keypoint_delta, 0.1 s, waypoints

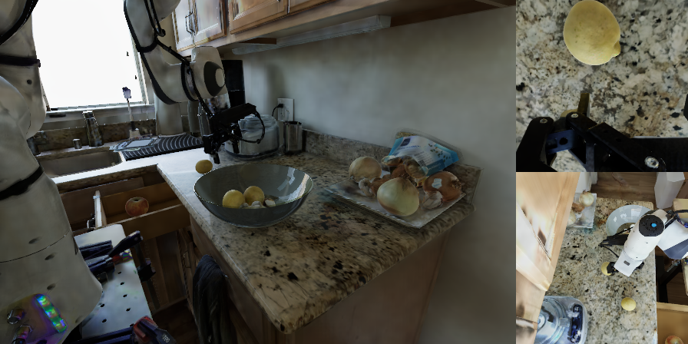R -114 264 823, 11 99 9, -64 14 -76, 88. Camera 348, -1 36 93, 100 3 0

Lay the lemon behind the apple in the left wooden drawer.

R576485497473507509499498489
